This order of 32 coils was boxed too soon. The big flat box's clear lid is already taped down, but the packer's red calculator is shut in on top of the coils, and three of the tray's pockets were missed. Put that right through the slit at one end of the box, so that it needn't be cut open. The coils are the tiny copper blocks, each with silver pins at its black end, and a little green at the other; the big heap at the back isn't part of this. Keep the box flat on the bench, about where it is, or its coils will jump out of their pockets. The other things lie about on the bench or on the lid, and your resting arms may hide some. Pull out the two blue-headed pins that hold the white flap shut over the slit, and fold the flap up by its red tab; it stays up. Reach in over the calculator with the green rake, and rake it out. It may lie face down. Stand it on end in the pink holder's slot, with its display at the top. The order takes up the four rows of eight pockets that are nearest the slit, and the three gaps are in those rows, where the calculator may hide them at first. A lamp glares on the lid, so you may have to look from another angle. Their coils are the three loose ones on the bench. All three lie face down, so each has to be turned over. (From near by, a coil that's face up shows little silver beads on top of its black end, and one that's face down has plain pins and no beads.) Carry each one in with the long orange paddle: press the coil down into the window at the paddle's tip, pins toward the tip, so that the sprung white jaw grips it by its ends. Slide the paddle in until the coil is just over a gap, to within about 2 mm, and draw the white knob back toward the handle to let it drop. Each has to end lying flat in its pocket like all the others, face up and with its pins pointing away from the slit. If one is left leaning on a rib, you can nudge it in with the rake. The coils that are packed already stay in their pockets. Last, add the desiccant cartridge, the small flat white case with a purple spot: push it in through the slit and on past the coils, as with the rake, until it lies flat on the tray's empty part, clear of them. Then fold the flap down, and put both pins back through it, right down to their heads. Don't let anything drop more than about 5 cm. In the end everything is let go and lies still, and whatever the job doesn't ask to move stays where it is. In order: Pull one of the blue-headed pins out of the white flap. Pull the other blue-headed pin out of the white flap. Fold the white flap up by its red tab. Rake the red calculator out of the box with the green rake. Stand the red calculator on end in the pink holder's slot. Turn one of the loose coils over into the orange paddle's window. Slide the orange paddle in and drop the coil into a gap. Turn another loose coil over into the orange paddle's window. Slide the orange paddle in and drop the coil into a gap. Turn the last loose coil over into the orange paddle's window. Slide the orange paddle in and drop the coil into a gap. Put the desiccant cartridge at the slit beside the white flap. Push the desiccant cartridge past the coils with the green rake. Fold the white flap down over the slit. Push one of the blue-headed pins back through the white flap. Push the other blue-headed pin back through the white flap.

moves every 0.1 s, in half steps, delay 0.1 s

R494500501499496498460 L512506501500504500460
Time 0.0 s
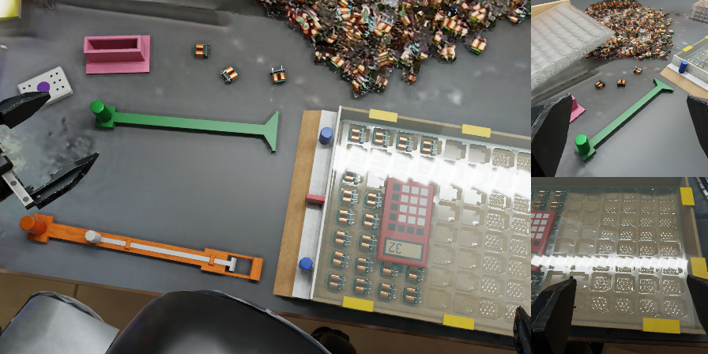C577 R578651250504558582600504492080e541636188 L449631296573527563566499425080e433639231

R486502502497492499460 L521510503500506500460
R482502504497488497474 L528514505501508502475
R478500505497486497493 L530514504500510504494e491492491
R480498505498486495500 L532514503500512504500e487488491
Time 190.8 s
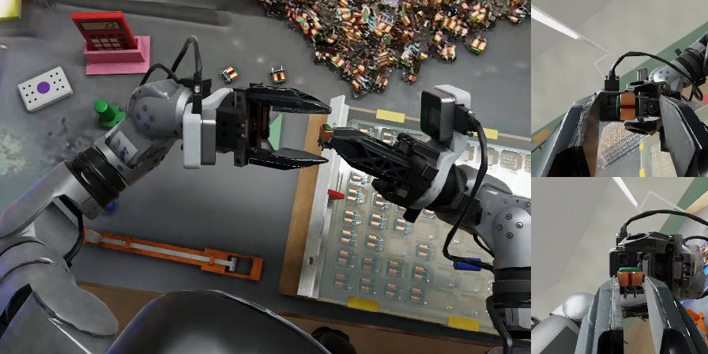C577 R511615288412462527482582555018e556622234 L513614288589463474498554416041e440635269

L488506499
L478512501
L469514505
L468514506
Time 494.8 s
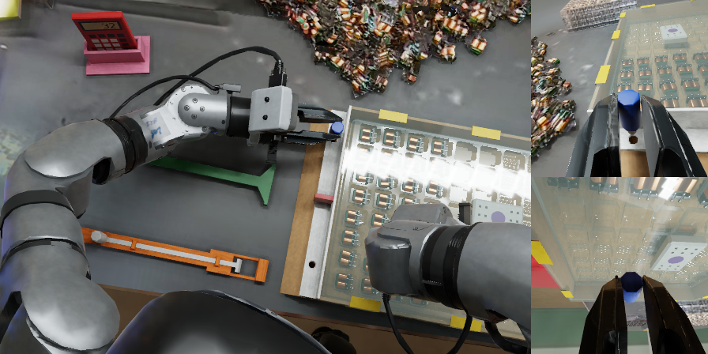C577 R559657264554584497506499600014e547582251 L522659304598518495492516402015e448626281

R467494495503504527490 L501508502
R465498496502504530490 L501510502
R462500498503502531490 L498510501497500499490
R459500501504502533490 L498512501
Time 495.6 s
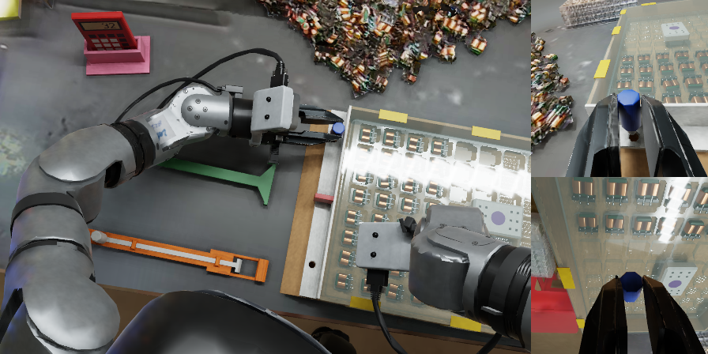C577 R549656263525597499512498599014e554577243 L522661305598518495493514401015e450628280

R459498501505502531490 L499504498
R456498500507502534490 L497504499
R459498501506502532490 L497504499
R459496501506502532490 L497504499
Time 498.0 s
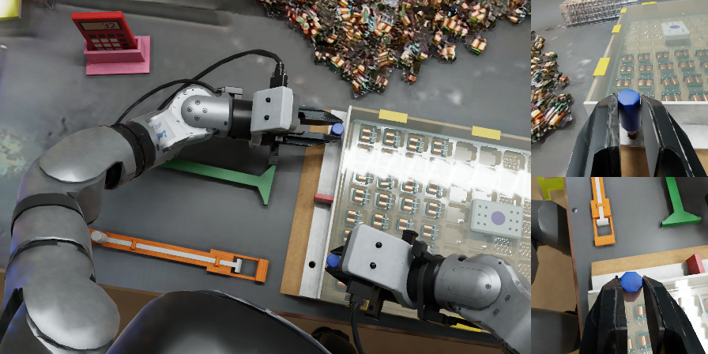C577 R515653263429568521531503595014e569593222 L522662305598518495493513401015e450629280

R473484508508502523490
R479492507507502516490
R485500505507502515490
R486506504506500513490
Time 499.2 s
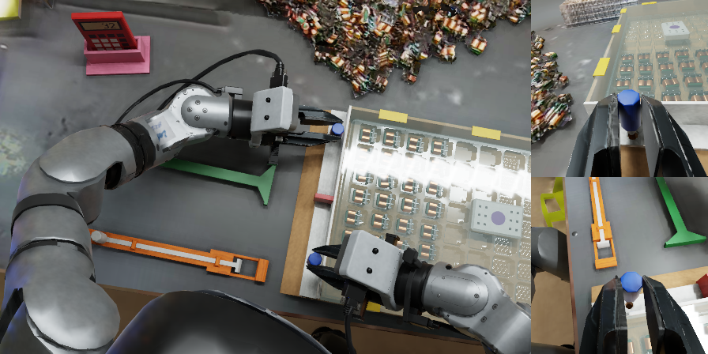C577 R511657264421555525533504594014e568601223 L522662305598518495493513401015e450629280

R496504500
R495504498
R495504498
R497506499
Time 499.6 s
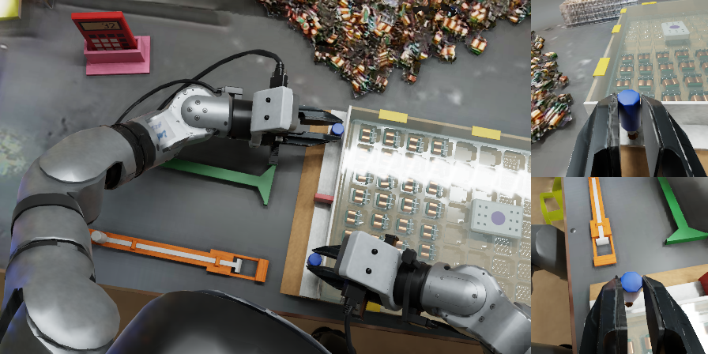C577 R511658264421555525533504594014e568602223 L522662305598518495493513401015e450629280

R497506499
R497504499
R495500498
R495496498
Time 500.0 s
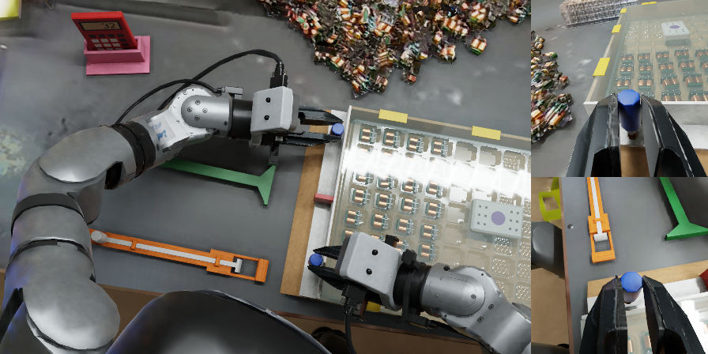C577 R511660264421555526533504594014e568603223 L522662305598518495493513401015e450629280

R495496498
R493494499
R493494499
R493494499
R493496499
R495496498
R495494498
R495494498
R495494498
R495494498
R495494498
R496494500
R496496502
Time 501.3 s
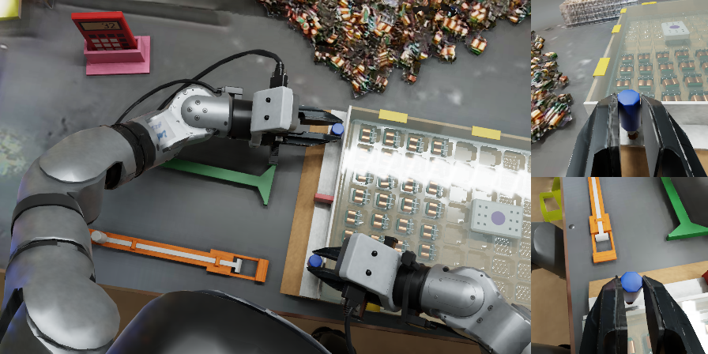C577 R511660264420555526533504594014e568603223 L522662305598518495493513401015e450629280

hold
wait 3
R498502501 L500502500497502499490
R500506500 L499504498496500500490
R500508500 L497504503
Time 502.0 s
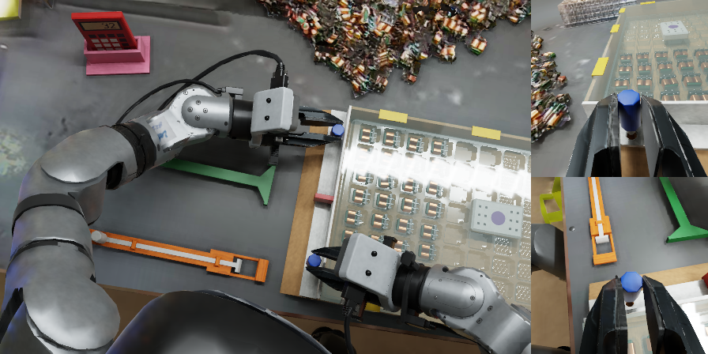C577 R511660264420554526533504594014e568604223 L522662304598518495492512401015e450629280

R503510501 L497504503
R503510501 L499506503
R503510501 L501506502
R503508501 L499508503
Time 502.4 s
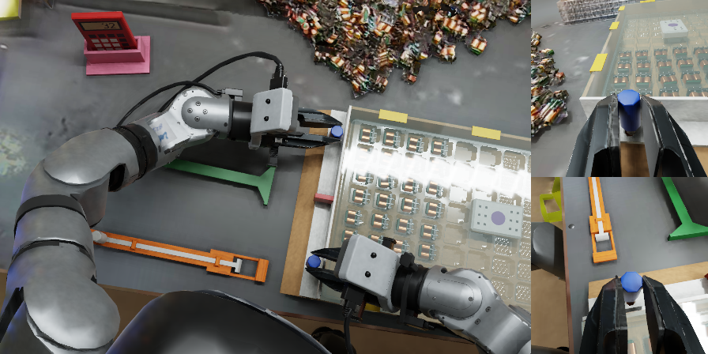C577 R511661264420554526533503594014e568605223 L522663304598518495493511401015e451629279

R501504502 L499510503
L499506503
hold
hold
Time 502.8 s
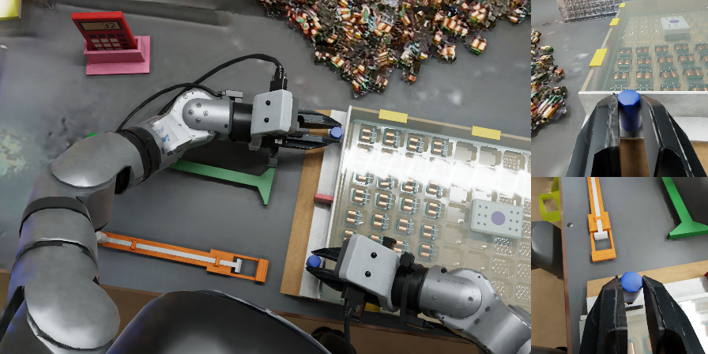C577 R511662264420554526533503594014e568605223 L522664304598518495493511401015e452631279

hold
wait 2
R502504499 L500502500
R504504498 L500506500
R504506498 L498508501
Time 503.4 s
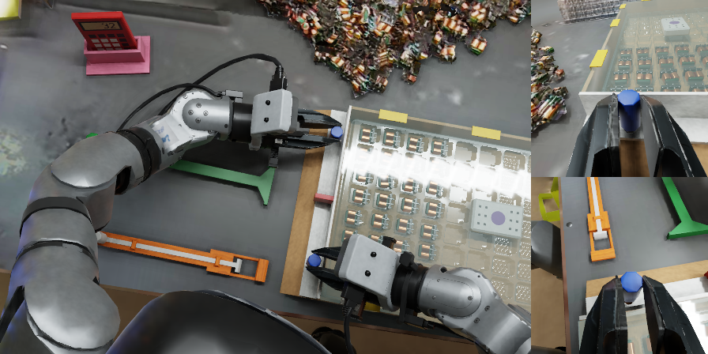C577 R511662264420554526533503594014e567605223 L522664304598517495493511401015e452631279

R501508497 L498508501
R500510496 L498504501
R498512496
R500512496
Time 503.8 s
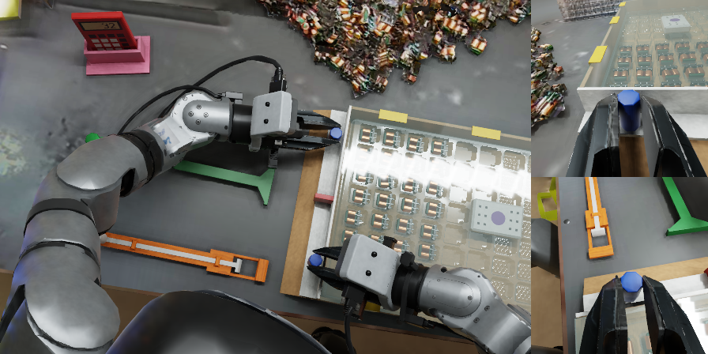C577 R511663264420554526533503594014e567606223 L522665304598517495493511401015e453631278

R501512497
R501508497
R501504497
R501504497
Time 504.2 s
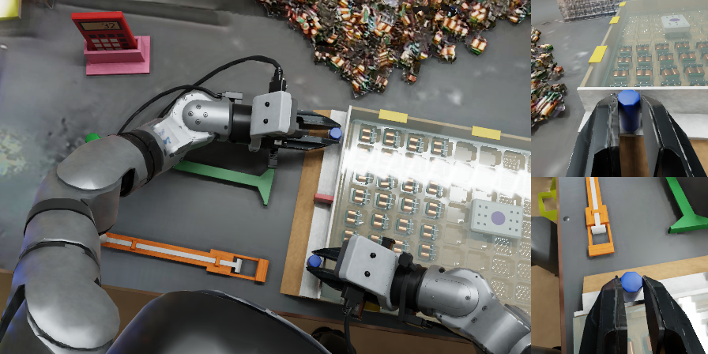C577 R511664264420554526533503594014e567607224 L522665304598517495493511401015e453631278

R500504496
R500504496
R500504496
R500504496
R500504496
R500504496
R500504496
R500504496
R500504496
R501502497
R501504497 L500502500
R501506497 L500504500
R501506497498500501514 L500504500498500501514
R501506497497500499512 L500504500498500501512
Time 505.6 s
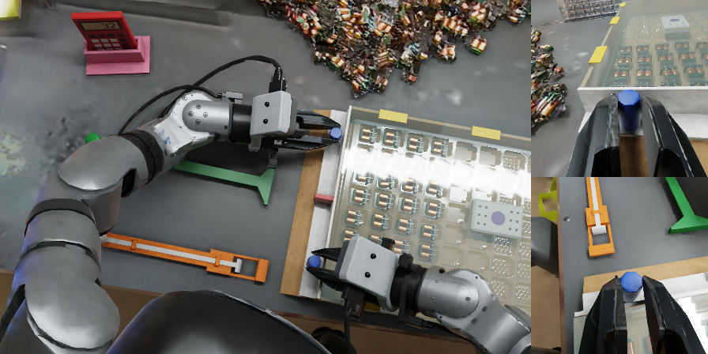C577 R511664264419553526533503595016e567607224 L522665304598517495493511401016e453632278

R502506499497500499508 L500502500498500501508
R505506502
R505506502 L503496501
R504506500 L502496499
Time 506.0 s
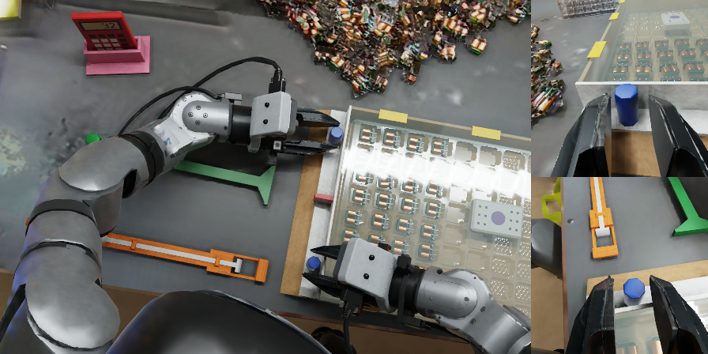C577 R510664264418552525531503595025e567607224 L522666304598518495493510401026e453632278

R511496499 L494488501
R516486497 L487482501
R523478496 L482476499
R514478498 L491482495
R509470500501500502525 L491482495499502498525
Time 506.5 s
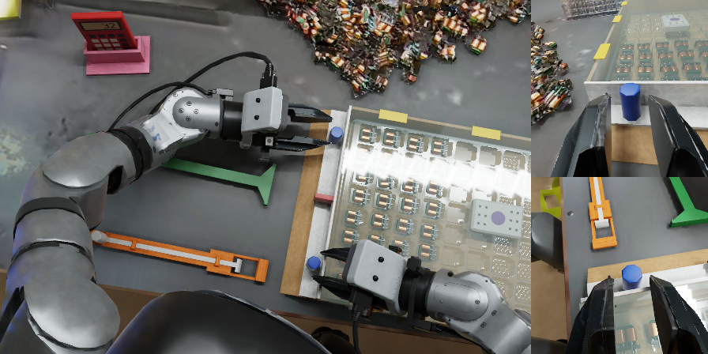C577 R514663263420555525532504595025e568605222 L519664305598518496494510401026e450630279

R512466501501500502525 L488480497499502498525
R515464500503502501513 L482476499499502498513
R514464498 L484476499
R513464499 L484474499
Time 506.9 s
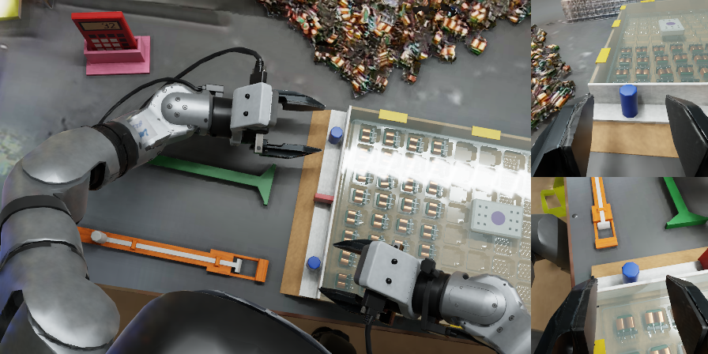C577 R516659262421555525532504595049e569602220 L516661305598518495493510401050e446627279

R513462500 L482474499
R514460502 L484474499
R514460502 L485474500
R511462504 L486476502
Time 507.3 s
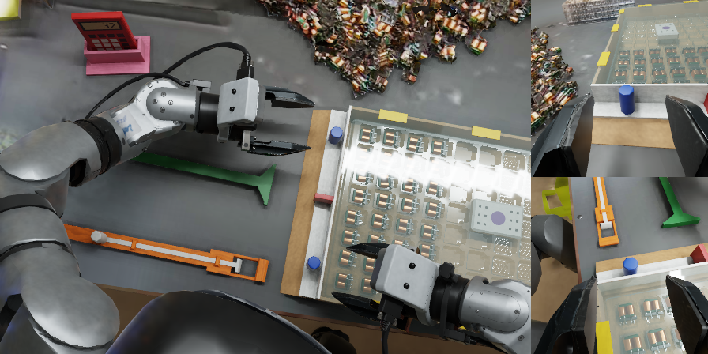C577 R520655260421556525533504594049e570598217 L512658305598518494492510401050e442624280

R504472505 L492482501
R501482506 L500488500
R499486507 L503492501
R500486509 L502492504
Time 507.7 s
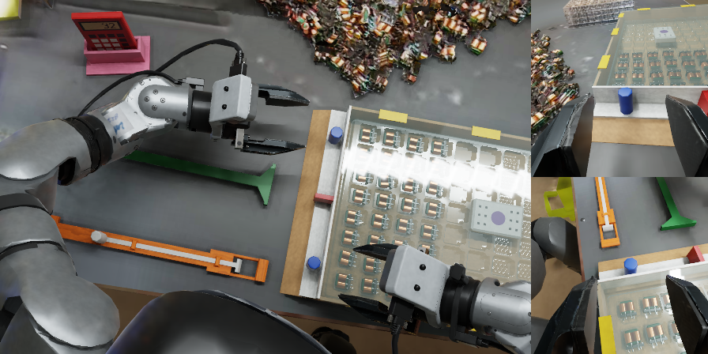C577 R521652260420555525532504595049e570596215 L511656305598518494492509401050e440623280

R500488509 L502492504
R500488509 L502492504
R500488509 L502492504
R500488509 L502492504
R500488509 L502492504
R500488509 L501494502
R499490507 L501496502
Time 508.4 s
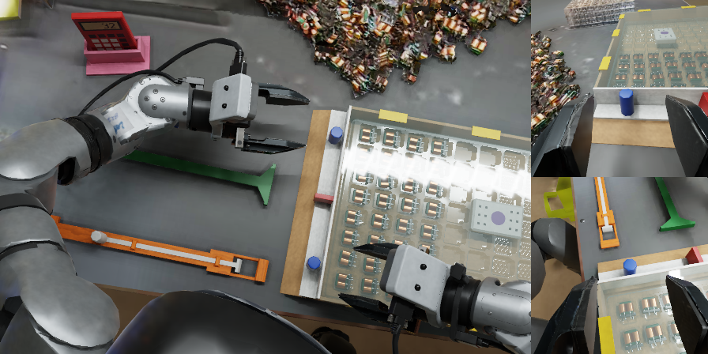C577 R521652260420555525533504594049e570596215 L511656305598517494492509401050e440623280

R500494504
R501496502
hold
hold
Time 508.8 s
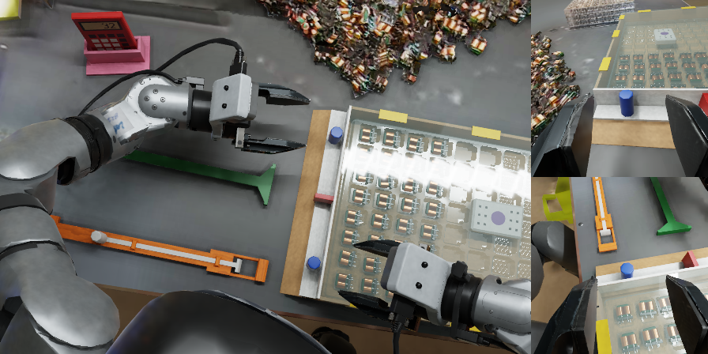C577 R520651261420554526533503594049e570595215 L511656305598517494492509401050e440623280

hold
hold
hold
hold
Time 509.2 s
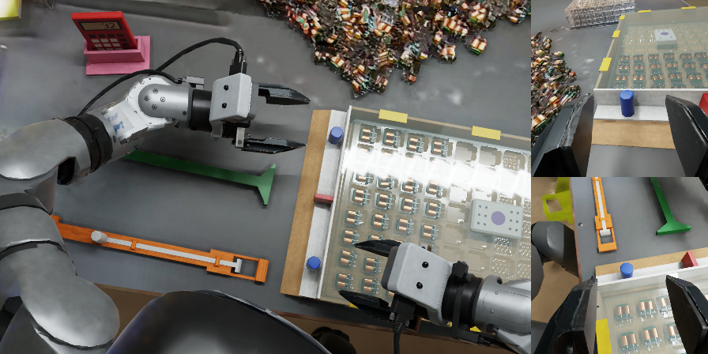C577 R521651261420554526533503594049e570595215 L511656305598517494492510401050e440623280

hold
hold
hold
hold
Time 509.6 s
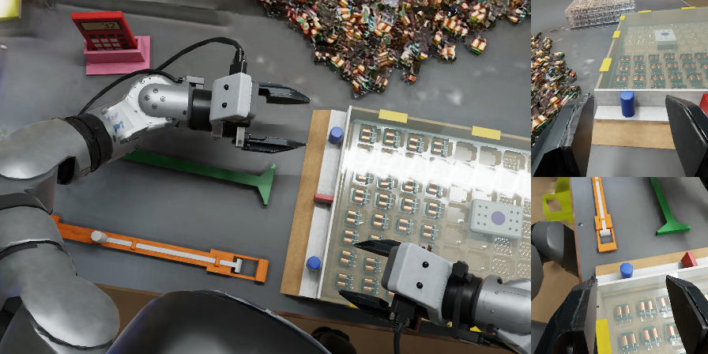C577 R521651261420554526533503594049e570595215 L511655305598517494492510401050e440623280

hold
hold
hold
hold
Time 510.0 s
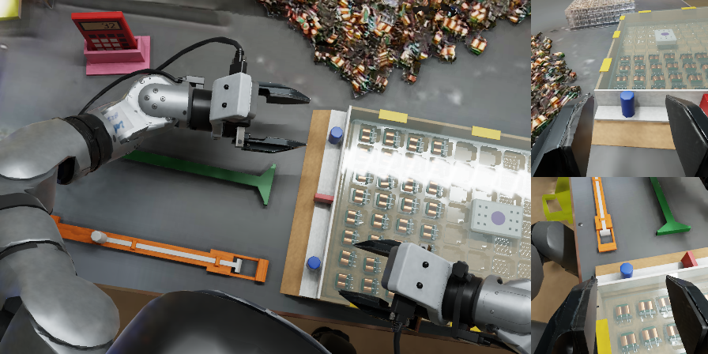C577 R521651261420554526533503594049e570595215 L511655305598517494492510401050e440623280

done
